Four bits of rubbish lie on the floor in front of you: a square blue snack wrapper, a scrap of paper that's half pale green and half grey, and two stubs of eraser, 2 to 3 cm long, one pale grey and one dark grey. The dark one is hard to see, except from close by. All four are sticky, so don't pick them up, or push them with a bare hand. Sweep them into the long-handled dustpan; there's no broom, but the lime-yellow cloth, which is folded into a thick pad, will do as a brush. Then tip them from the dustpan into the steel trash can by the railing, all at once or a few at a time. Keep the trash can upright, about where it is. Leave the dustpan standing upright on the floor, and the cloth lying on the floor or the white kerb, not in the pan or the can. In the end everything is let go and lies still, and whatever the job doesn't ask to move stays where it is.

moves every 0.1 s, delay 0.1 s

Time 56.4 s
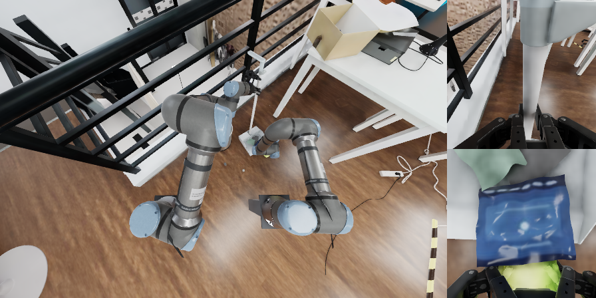C571 R607829365500600499584500554071 L562679424564556552570486430021

R490495519
R489494520
R488494522
R487493523
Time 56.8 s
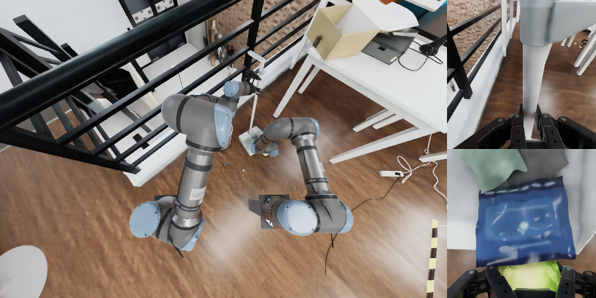C571 R605829369500600499584500554071 L562679424564556552570486430021

R490494518
R491495517
R492497515
R499477504
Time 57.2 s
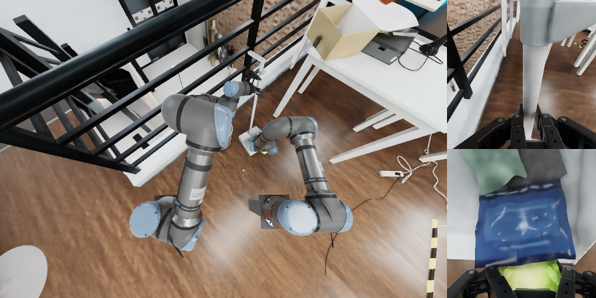C571 R603828373500600499584500554071 L562679424564556552570486430021

R505456494
R511436485
R515422479
R513436483
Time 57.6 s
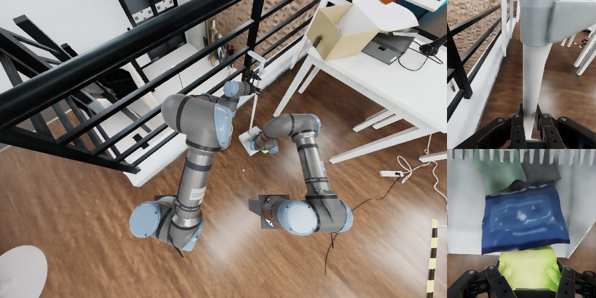C571 R604817371500600499584500554071 L562679424564556552570486430021

R509454488
R506473493
R503485497
R502493500
